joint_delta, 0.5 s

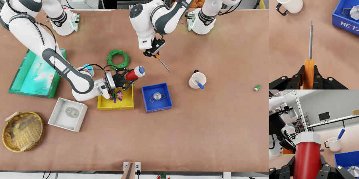R joints -3 54 38 -95 68 116 -124, 474 18 179, -38 92 -5, 90 36 -22, 53. L joints -61 12 4 -122 16 118 -104, 327 152 153, 9 35 -93, 62 -75 -23, 21. Camera 860 33 1039, -32 -1 -95, 0 100 -1

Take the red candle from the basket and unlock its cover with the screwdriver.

R499495502496516501496460 L394640515535719569192479
